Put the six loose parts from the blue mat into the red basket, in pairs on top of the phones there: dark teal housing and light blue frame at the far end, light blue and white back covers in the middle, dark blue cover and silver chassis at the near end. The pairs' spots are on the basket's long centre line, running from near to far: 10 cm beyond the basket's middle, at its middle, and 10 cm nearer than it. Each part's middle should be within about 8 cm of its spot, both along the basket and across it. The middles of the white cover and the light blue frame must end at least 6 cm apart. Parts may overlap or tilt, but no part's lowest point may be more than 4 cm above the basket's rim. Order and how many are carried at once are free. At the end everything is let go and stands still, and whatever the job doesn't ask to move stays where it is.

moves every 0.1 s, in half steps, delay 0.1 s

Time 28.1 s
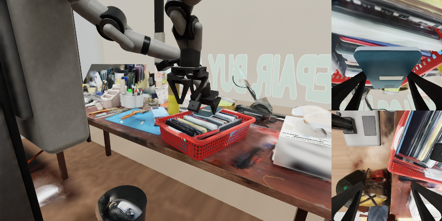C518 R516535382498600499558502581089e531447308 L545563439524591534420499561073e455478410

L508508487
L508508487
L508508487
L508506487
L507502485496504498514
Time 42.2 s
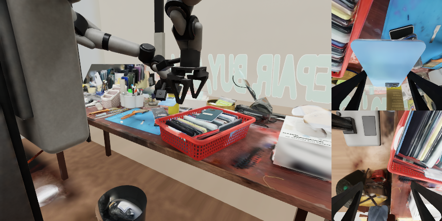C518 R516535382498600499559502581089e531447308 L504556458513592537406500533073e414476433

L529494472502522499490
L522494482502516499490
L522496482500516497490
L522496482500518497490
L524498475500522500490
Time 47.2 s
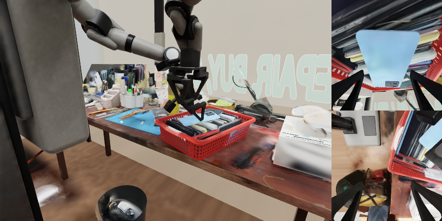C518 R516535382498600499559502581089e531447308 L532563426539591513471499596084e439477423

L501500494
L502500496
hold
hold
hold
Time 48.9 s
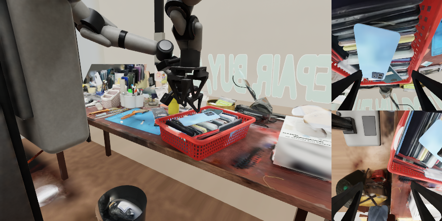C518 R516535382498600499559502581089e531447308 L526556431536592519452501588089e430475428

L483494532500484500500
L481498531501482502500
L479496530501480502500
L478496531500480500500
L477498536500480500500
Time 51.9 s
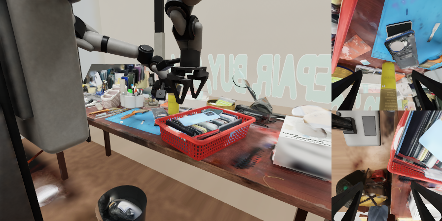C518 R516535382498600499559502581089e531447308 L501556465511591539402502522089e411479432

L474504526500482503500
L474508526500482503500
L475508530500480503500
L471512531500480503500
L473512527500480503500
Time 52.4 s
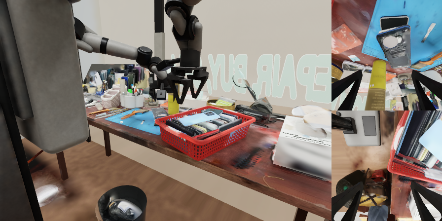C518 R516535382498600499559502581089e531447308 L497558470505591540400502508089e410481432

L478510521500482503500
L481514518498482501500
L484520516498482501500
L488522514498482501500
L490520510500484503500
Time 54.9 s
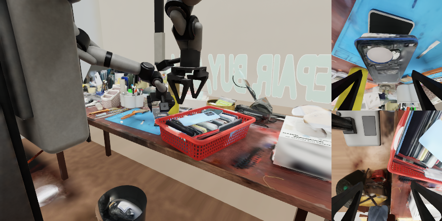C518 R516535382498600499559502581089e531447308 L491573475493592539402501480089e416491427

L499498506
L499498506
L499498506
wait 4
L500504500
L500508500
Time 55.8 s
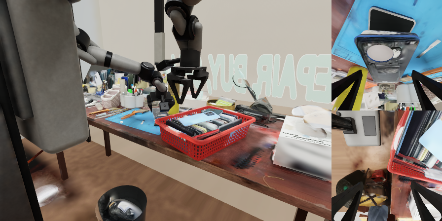C518 R516535382498600499559502581089e531447308 L491573476493592539402501479089e416491427

L499512498
L500514497
L499512498
L500508497
L500504497498500501471
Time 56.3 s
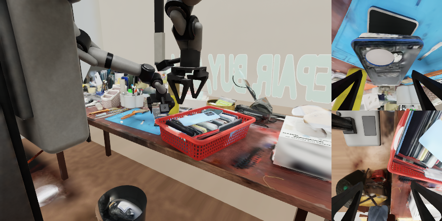C518 R516535382498600499559502581089e531447308 L491575476492592539402501479089e417491427

L500502497498500501471
L500502497498500501483
L499502498498500501489
L499502498498500501489
L498502497498500501489
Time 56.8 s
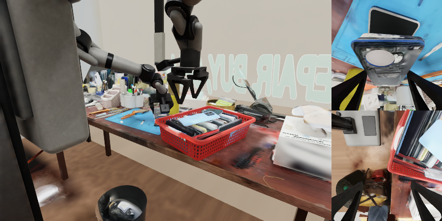C518 R516535382498600499559502581089e531447308 L492575476492592539402501479072e417491427

L498496497
L499488498
L504464495
L504444492
L502456499
L501480504
L491500501
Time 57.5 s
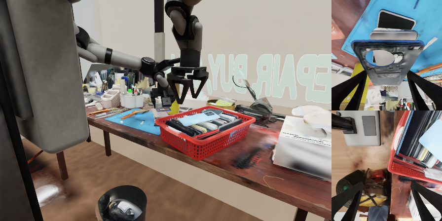C518 R516535382498600499559502581089e531447308 L494567475494592539402502480072e415489428

L490504500
L492504499
L493504497
L496502498
hold
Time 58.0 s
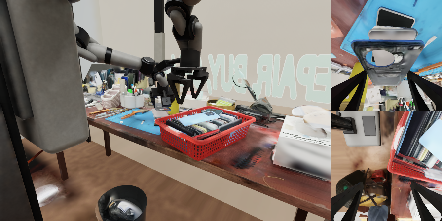C518 R516535382498600499559502581089e531447308 L493567475493592539402501479072e415489429

hold
hold
hold
L503484490500514500490
L509466481502528499490
L514458475502540499490
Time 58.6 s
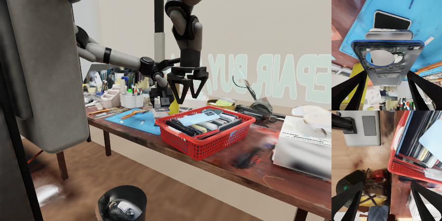C518 R516535382498600499559502581089e531447308 L493567473494592538401500484072e413488429

L522450482503542498490
L521458478500542497490
L522466469500542497490
L519474469500536497490
L519480472500532497490
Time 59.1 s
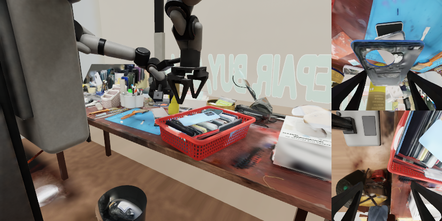C518 R516535382498600499559502581089e531447308 L496558466507592538402500518072e408481432

L518484477500528497490
L514488485503520498490
L516488481503520498490
L519488474500526497490
L522488472500530497490
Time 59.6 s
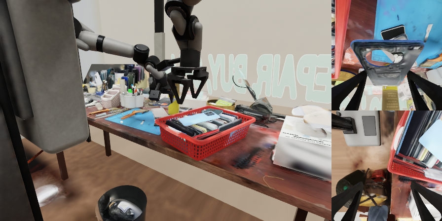C518 R516535382498600499559502581089e531447308 L499556459515592536408500538072e407478433

L516488484500520497490
L514490482500520497490
L517492473500526497490
L519492469500530497490
L516492478499520498490
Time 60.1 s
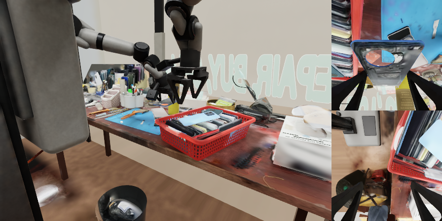C518 R516535382498600499559502581089e531447308 L501555455522592533415500553072e407476433

L516492478499520498490
L517494473500526497490
L521494468500530497490
L517494476499520498490
L520492476500520497490
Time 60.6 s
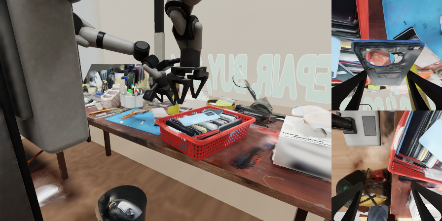C518 R516535382498600499559502581089e531447308 L503555450527592529426500567072e408475434

L521494470500526497490
L519498464500530500490
L519494474499520498490
L516494478499520498490e509506499
L514496475500524500490e509506499
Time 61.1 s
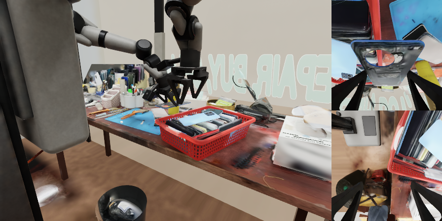C518 R516535382498600499559502581089e531447308 L506555444532592524439500579072e410474433

L522494469499528498490
L520494473498520497490
L517494476499520498490
L513498473500524500490
L515498467500528500490
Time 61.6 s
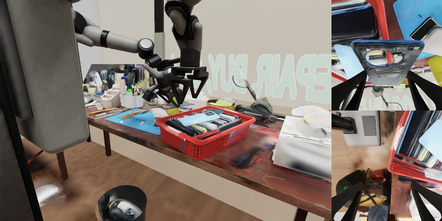C518 R516535382498600499559502581089e531447308 L509555438537591518456500590072e412475433

L514496475499520498490
L512496476499520498490
L513498473500524500490
L515498467498528501490
L514496475498520501490
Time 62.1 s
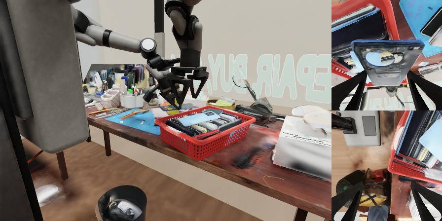C518 R516535382498600499559502581089e531447308 L512555431540591510474501596072e416474433

L514498478500520500490
L511500475500524500490
L513500466498528501490
L512496476500520500490
L512498479500520500490
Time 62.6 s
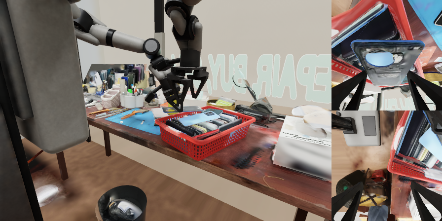C518 R516535382498600499559502581089e531447308 L514555426541591504489501599072e419473432

L510502476500522500490
L510504473498524501490
L511502475498522501490
L513502481500518500490
L512504482500516500490
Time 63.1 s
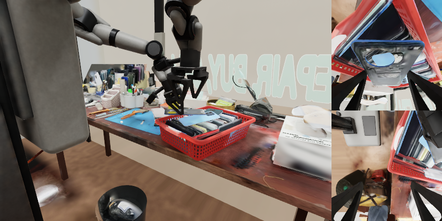C518 R516535382498600499559502581089e531447308 L516557421541591497506500600072e423473431

L510504483499516498490
L509504486499516498490e527472493
L509502486500514500490e529466492
L512496489500512500490
L516490488499510498490
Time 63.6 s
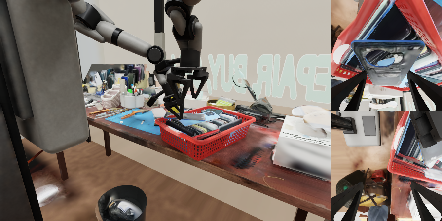C518 R516535382498600499559502581089e531447308 L517559418540591492518500598072e428469429

L507500493
L502508496e515482494
L504508495e517480493
L505502494
L511498492
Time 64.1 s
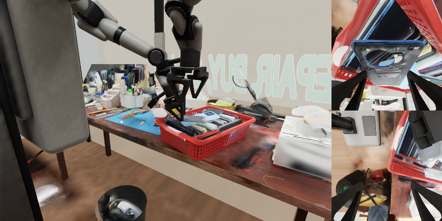C518 R516535382498600499559502581089e531447308 L517561417539592492520500598072e431467428

L508502494
L506506495
L505506494e513490493
L505508489e514490492
L503506490
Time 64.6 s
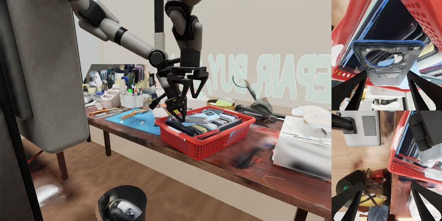C518 R516535382498600499559502581089e531447308 L517564417539592492521500598072e432467427

L509496496
L506496495499502498514
L506496495499502498513
L504496495499502498510
L504496495
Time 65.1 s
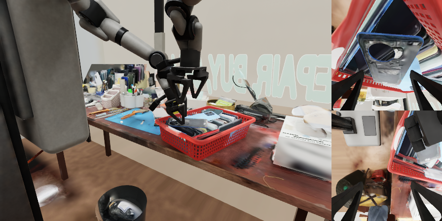C518 R516535382498600499559502581089e531447308 L518564417540591492521500598083e433467426

L502496496
L502496496
L503498498
hold
hold
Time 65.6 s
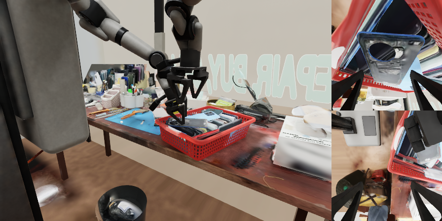C518 R516535382498600499559502581089e531447308 L518564416540591491521500598083e433467427

hold
hold
L498480504500496500500
L497462507500492500500
L494464519500484500507
L487478537503476500507
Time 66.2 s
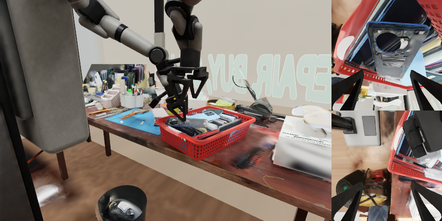C518 R516535382498600499559502581089e531447308 L519559415541591490519502598085e432465427

L479490540502472503500
L484494526502480503500
L490494527501482502500
L487496529501478502500
L483496534501474502500
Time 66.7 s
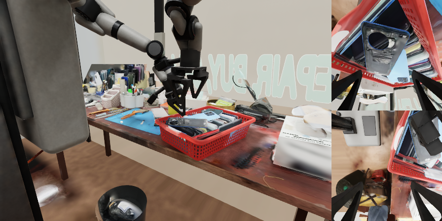C518 R516535382498600499559502581089e531447308 L517556422542591499499501600089e427463430

L484500526501482502500
L486500525501482502500
L487498529501478502500
L485500533500474500500
L487502527500480500500
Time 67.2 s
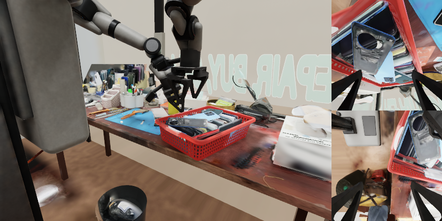C518 R516535382498600499559502581089e531447308 L514555428541591506484500599089e424462431

L485504523500480500500
L487502527500478500500
L486502532500474500500
L487502527501480502500
L488502524501482502500
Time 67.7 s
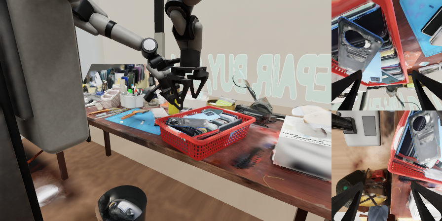C518 R516535382498600499559502581089e531447308 L511555434539591513468501595089e420463432

L486502525500478500500
L483502532500474500500
L484504526501480502500
L486502525500480500500
L487500527500478500500
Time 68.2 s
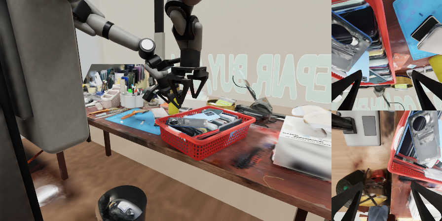C518 R516535382498600499559502581089e531447308 L509555440537591519452501588089e417463433

L482502533500474503500
L484504526500480503500
L486504525500480500500e482514503
L481504528500476500500e481516504
L478506531500474503500
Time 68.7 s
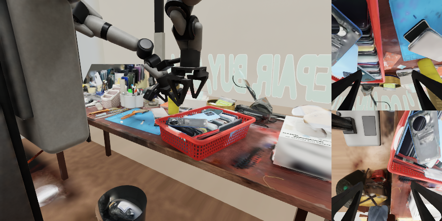C518 R516535382498600499559502581089e531447308 L507554445534591525439501579089e415464434

L482506523500482503500
L488502524500480500500
L482502530500476503500
L478504531500474503500
L485504523501482502500
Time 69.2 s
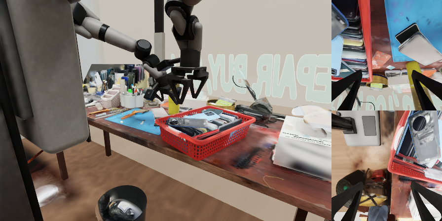C518 R516535382498600499559502581089e531447308 L504554451529591530426502567089e412466434

L481506526500480503500
L481504526498476501500
L480502534498474501500
L480506527500480503500
L482506523500480503500
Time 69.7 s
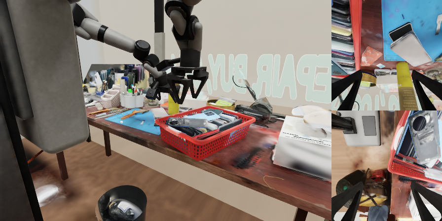C518 R516535382498600499559502581089e531447308 L502554457524591534416502554089e411467434

L478508528500476503500
L477508534500474503500
L478508528500480503500
L479510525500480503500
L478510528500476503500
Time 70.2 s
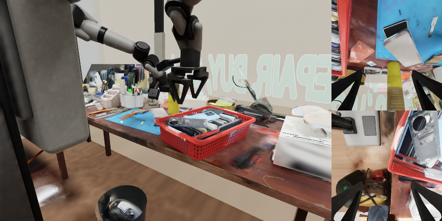C518 R516535382498600499559502581089e531447308 L499555462519591537408503540089e410468434

L477510534500472503500
L482508523500480503500
L482512520500480503500
L482516523498476504500
L478518528498474504500
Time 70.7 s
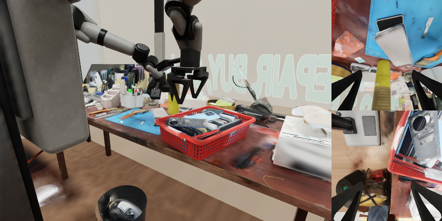C518 R516535382498600499559502581089e531447308 L496556469511591540403502523089e410470434

L484514516498482501500e499520498
L487518512498482501500e500524497
L484524516498478504500
L484526516498476504500
L488520511498480501500
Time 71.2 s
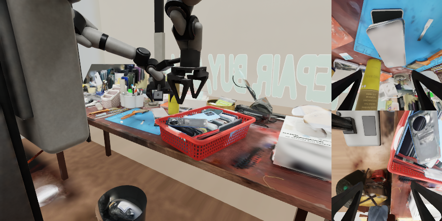C518 R516535382498600499559502581089e531447308 L493560474504591541400502505089e411474433

L491522504498482501500
L491526501498482504500
L493526500498482504500
L494524499498484501500
L493522500498486501500
